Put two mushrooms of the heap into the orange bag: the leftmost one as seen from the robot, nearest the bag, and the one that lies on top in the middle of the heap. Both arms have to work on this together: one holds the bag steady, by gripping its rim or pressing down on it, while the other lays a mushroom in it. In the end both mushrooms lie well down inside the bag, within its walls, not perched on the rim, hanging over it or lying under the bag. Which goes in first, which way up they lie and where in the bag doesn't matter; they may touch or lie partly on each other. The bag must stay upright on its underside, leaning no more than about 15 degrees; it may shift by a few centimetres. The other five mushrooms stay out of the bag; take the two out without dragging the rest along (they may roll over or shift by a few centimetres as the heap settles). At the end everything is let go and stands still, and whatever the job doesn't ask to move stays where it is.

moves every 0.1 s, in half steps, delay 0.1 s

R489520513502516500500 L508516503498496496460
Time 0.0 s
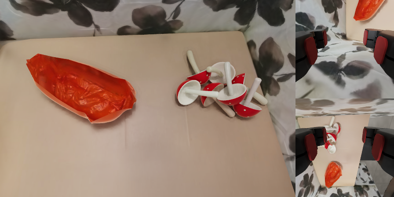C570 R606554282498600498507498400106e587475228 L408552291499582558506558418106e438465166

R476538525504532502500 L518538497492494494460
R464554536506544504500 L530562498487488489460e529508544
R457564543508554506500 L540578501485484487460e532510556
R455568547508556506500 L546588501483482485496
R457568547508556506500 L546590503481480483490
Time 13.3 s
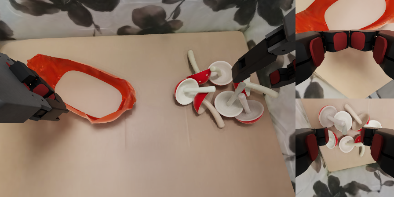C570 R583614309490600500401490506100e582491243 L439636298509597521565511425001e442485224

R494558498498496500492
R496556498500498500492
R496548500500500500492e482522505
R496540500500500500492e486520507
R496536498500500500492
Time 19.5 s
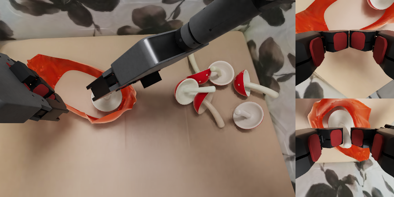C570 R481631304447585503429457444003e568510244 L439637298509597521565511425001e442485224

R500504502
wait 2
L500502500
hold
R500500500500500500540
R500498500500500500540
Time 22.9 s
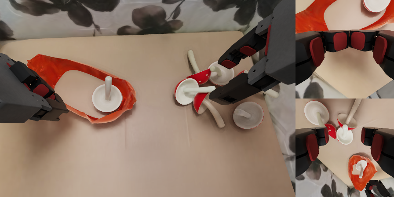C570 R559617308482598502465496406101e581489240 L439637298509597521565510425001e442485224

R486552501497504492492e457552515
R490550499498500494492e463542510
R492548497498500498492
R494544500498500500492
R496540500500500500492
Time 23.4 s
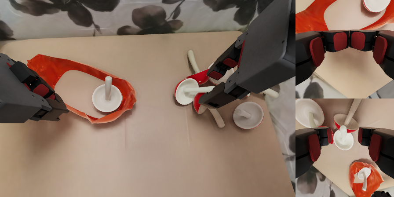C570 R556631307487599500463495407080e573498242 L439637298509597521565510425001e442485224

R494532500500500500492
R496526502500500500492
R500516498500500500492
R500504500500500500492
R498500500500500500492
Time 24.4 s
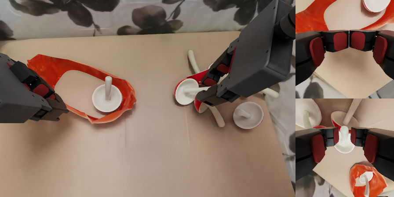C570 R555637308487599500463495407038e572502244 L439637298509597521565510425001e442485224

R500500500500500500492
R500500498500500500492
R500500500500500500492
R500500500500500500492
R500500500500500500495
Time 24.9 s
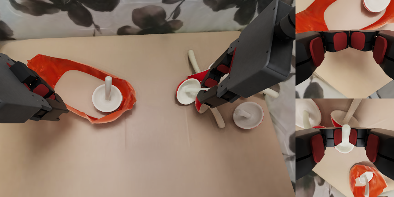C570 R555637307487599500463495407018e572502244 L439637298509597521565510425001e442485224

R500500500500500500492 L500502500
R500500500500500500496
hold
hold
hold
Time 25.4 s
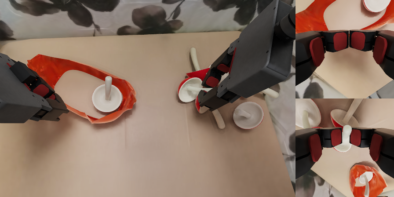C570 R555637307487599500463495407003e572501244 L439637298509597521565510425001e442485224

R490482499500500500506 L500498500
R478462499
R474454498
R476454498
R476436498
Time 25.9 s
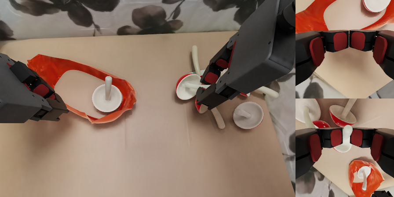C570 R551630307487599500463495407003e571500242 L439637298509597521565510425001e442485224

R472418496
R474422498
R480432499
R492464497
R500492498 L500502500
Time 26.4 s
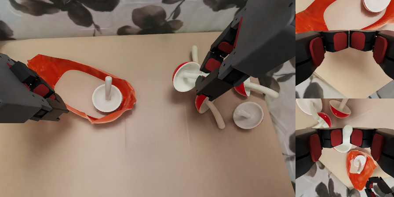C570 R544612307487599500464495407003e571497240 L439637298509597521565510425001e442485224

hold
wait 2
R470490500501500508490
R438478502503500514498
R408466502503502520498
R390462503502504526498
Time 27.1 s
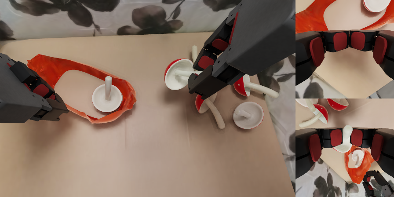C570 R536608307480598501463493407003e572496239 L439637298509597521565510425001e442485224

R380466502504504528498
R378470502504504526498
R377484504502504526498 L500500498
R376500502502502526498 L500498498
R378518502502504524498e501510508
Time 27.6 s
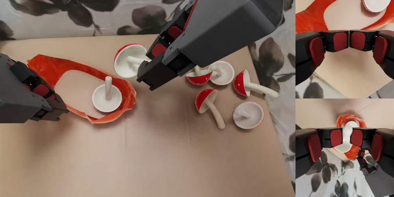C570 R503601308456590506463487408003e571495237 L439637298509597521565511425001e442485224

R380532500501504522498e501518514 L500500500
R384542503501504520498
R384548503501504520498
R408560500501504516498
R434570500499504512498e498548528
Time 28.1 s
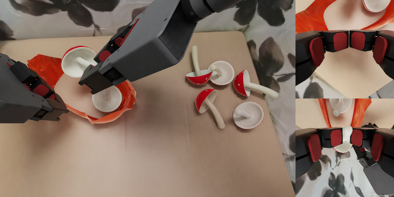C570 R472611308440579508462481409003e569503241 L439637298509597521565511425001e442485224

R466576500e504548528 L500502500
R488584497
R496578500
R500570500
R500554500
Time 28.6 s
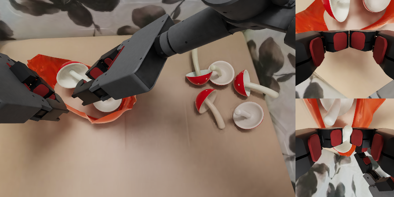C570 R465633308437577509462479410003e568515246 L439637298509597521565511425001e442485224

R500540500
R500520500
R500504498
hold
hold
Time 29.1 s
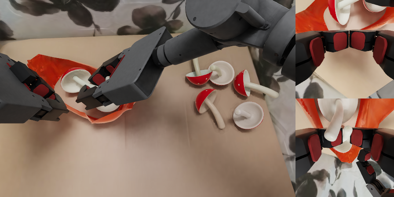C570 R465638308437577508462478410003e568519248 L439637298509597521565511425001e442485224

hold
hold
R500500500500500500540 L500500502500500500490
R500498502500500500540
R502496500500500500536
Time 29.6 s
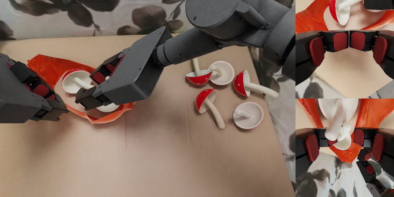C570 R465638308437577509462479410036e568519248 L439637298509597521565510425001e442485224

R502494498500500500514
R510474501
R518456499
R530428498500500500540 L500472498
R538408496500500500540 L500444498
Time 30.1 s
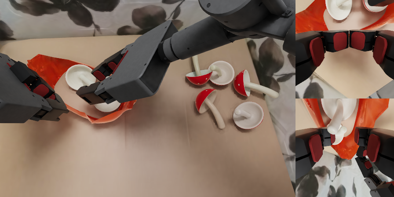C570 R468631307437577509462479410077e570512247 L439636298509597521565510425001e442484223

R540398497502500500516 L494416494500500500540
R540396497e545426481 L493398488500500500540
R540398497e543436479 L493402488502500500540
R542400499 L493412490502500500540
R534422496 L494452494500500500540
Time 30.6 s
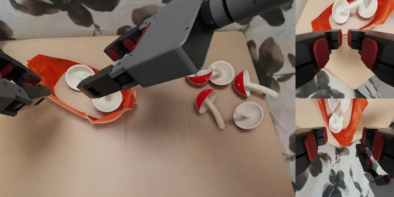C570 R479605306437577509462480410106e580493242 L439614295509597521565510424058e442477213

R524442498 L498488500500500500530
R512470501 L500500500500500500526
R504492500 L500500500500498500507
hold
hold
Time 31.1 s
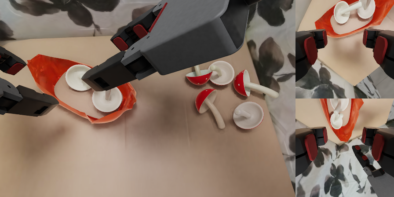C570 R483595306437577509462480410106e584487238 L438610295509597521565510425106e442475210

hold
hold
hold
hold
hold
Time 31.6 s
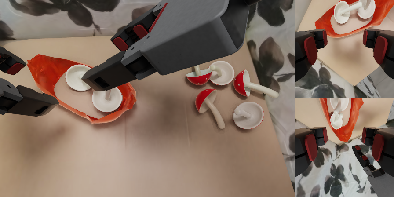C570 R483595306437577509462480410106e584487238 L438610295509597521565510425106e442475210

hold
hold
hold
hold
hold
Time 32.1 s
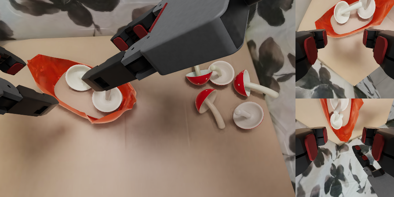C570 R483595306437577509462480410106e584487238 L438610295509597521565510425106e442475210

hold
hold
hold
hold
hold
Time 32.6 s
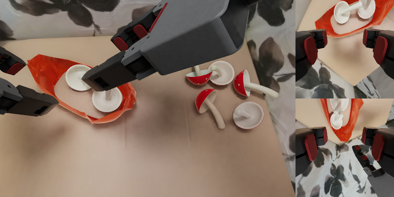C570 R483595306437577509462480410106e584487238 L438610295509597521565510425106e442475210

done
